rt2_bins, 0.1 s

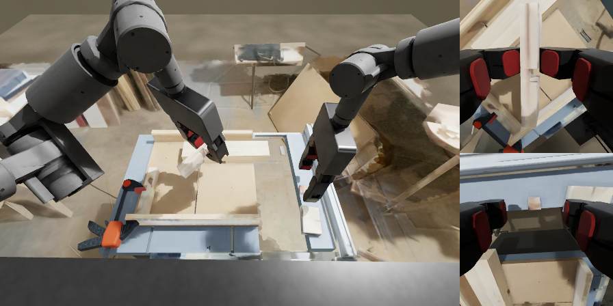R 544 -267 72, 1 1 -100, -100 7 -1, 106. L 582 72 184, 19 -16 -97, -67 -74 -1, 3. Base. Camera 137 0 740, 62 1 -78, 1 -100 0

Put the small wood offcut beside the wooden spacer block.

0 128 128 128 128 128 128 0 127 126 124 127 129 127 255 128 128 128
